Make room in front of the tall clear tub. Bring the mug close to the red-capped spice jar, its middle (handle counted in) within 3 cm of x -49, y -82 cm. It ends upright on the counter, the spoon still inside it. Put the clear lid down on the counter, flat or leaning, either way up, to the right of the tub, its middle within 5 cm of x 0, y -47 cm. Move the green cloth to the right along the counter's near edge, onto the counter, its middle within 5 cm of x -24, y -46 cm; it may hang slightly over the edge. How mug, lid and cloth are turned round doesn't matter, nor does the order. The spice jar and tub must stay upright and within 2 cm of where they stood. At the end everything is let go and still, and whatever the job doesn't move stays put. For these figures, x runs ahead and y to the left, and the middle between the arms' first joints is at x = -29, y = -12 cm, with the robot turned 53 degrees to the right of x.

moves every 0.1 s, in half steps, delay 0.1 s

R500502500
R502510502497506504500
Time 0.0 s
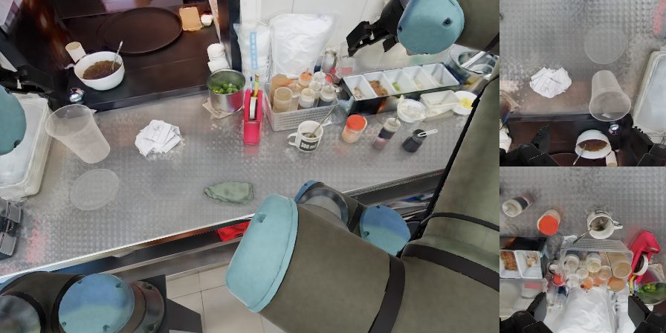C557 R569599396490588546403501477088 L388597354490587548402501479088

R501522506494512507500
R500536510490518510500
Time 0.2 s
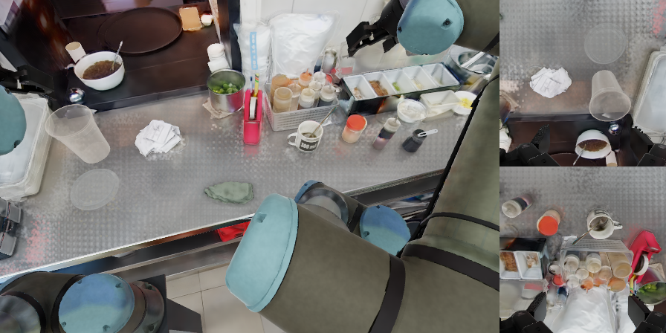C557 R569600396490589545402500479088 L388597354490587548402501479088

R499548514487522512500
R499558514483526513500
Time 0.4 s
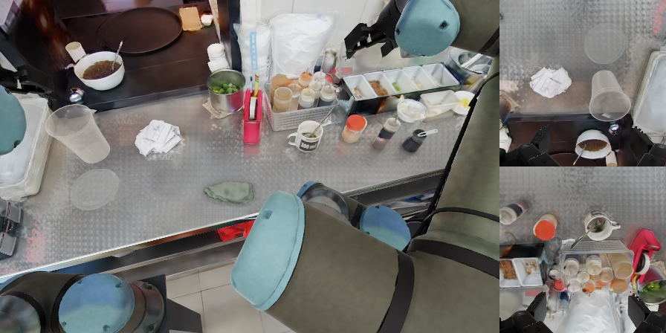C557 R569604397490590543401496485088 L388597354490587548402501479088

R497568516483532515500
R495574515481536514500
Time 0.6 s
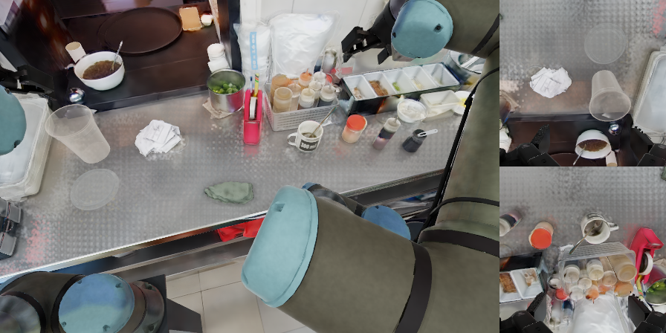C557 R569609398490591539401491494088 L388597354490587548402501479088

R493582515479540514500
R492586511477540514500
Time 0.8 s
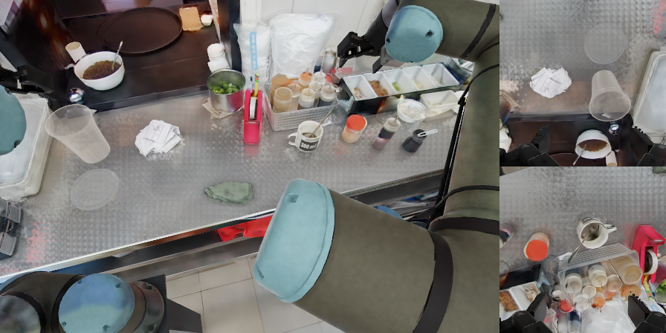C557 R569616400490593535401487507088 L388597354490587548402501479088

R488592508477542512500
R485594505478544510500
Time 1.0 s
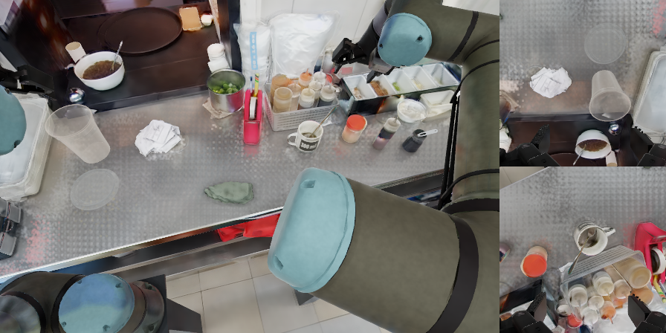C557 R568624401490595529404483521088 L388597354490587548402501479088

R481596502476546507500
R482594500476546505500
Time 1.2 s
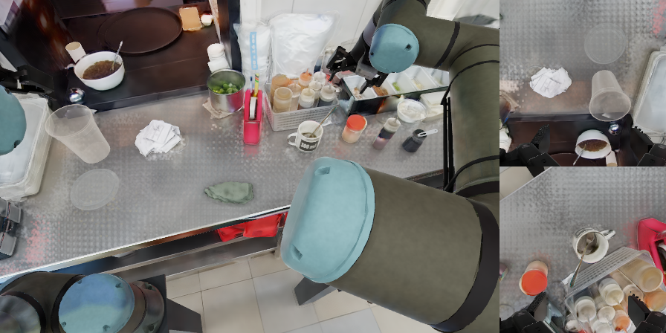C557 R567633401491597524408483535088 L388597354490587548402501479088

R480592496477546503500
R479590492479544502500
